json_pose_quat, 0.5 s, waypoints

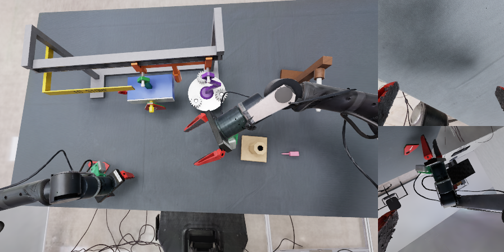R 327 11 263, -45 83 -34, -84 -26 48, 97. L 190 284 67, -13 -17 -98, 65 -76 4, 95. Camera 304 -8 717, 15 7 -99, -2 -100 -7
{"right": {"position": [0.327, 0.011, 0.263], "rotation": [0.155, -0.568, 0.589, 0.553], "gripper": 0.097}, "left": {"position": [0.190, 0.284, 0.067], "rotation": [0.056, 0.933, 0.343, -0.090], "gripper": 0.095}}

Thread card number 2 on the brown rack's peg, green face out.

{"right": {"rotation": [0.156, -0.568, 0.590, 0.553], "gripper": 0.098}, "left": {"position": [0.182, 0.239, 0.118], "rotation": [0.114, 0.943, 0.311, 0.010]}}
